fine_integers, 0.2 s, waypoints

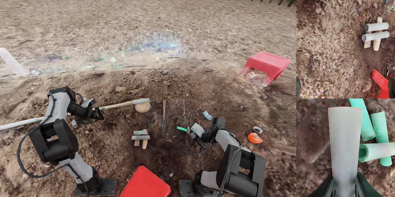R 258 -307 66, 36 25 -90, 75 -65 12, 24. L 298 302 201, 7 -50 -86, -3 -86 50, 96. Camera -90 8 835, 66 -1 -75, 1 -100 2
25801,-30650,6560,-27057,-12726,-6784,2410,29842,30247,20121,26134,-88,984,9595

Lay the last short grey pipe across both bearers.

25770,-26650,12560,-26716,-13986,-6184,1758,29855,30255,20115,26185,-122,959,9596
